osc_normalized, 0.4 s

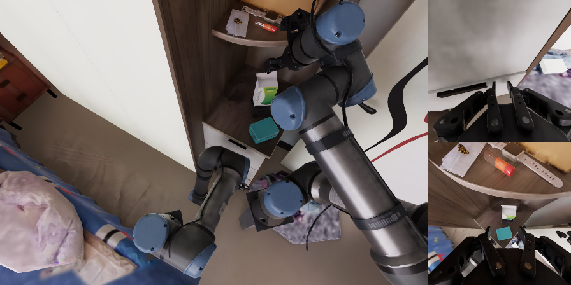R 375 -293 1103, 48 -2 -88, -3 -100 1, 69. L 259 -230 211, 40 -58 -71, -82 -57 0, 30. Camera -78 36 1648, 41 -10 -91, -24 -97 0

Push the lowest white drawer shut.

[0.000, 0.000, 0.000, 0.000, 0.000, 0.000, -0.55, 0.003, -0.001, -0.001, 0.004, 0.004, 0.000, 0.31]
